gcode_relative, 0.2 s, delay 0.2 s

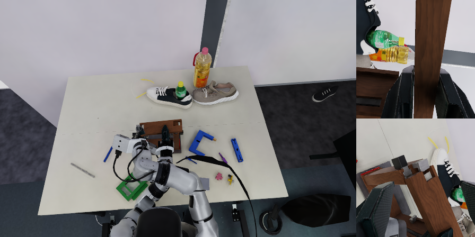R 366 102 288, 73 26 -63, 68 -32 66, 62. L 419 -10 234, 100 0 1, -1 12 99, 16. Camera 36 -40 1035, 47 -3 -88, -5 -100 1

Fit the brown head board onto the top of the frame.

T2 G91 G1 X-0.4 Y3.8 Z0.2 A0.0 B0.0 C0.0 S0.0
